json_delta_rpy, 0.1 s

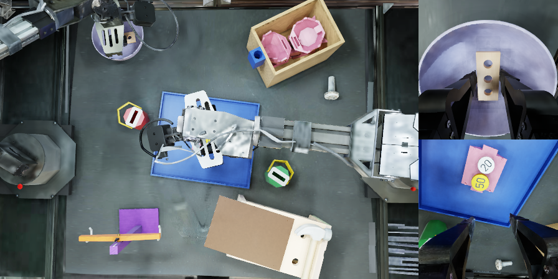R 68 5 131, 4 -10 -99, 97 23 1, 41. L 324 256 33, 1 -1 -100, 99 16 0, 27. Camera 0 -8 853, 7 3 -100, 1 -100 -3

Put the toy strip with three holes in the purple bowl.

{"right": {"position": {"x": -2.0, "y": 1.8, "z": -5.4}, "rotation": {"roll": -0.1, "pitch": -0.1, "yaw": -1.3}, "grip": 0.69}, "left": {"grip": 0.39}}
